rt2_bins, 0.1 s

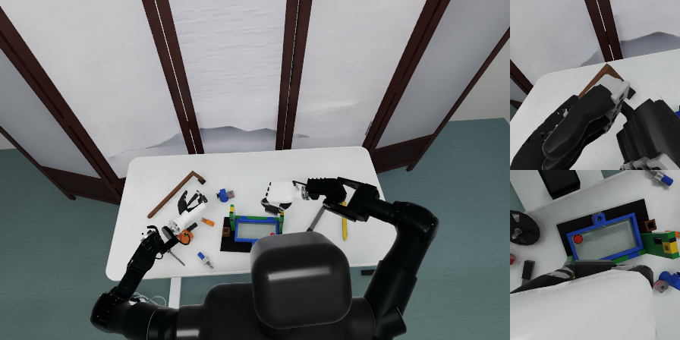R 396 -33 215, -16 20 -97, 38 91 13, 47, tips -18 132 188, -13 188 188, -25 143 149, -46 148 144, -68 151 138. L 514 273 158, 93 26 -27, 17 -93 -32, 35, tips 44 115 189, 44 188 194, 49 130 148, 69 134 140, 89 138 129. Camera -104 41 1182, 57 -2 -82, -4 -100 -1

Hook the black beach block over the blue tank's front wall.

0 123 140 128 129 128 133 255 128 128 128 128 128 128 128 128 128 128 128 128 128 128 128 128 128 128 128 128 128 147 128 128 128 128 128 128 128 128 128 128 128 128 128 128 128
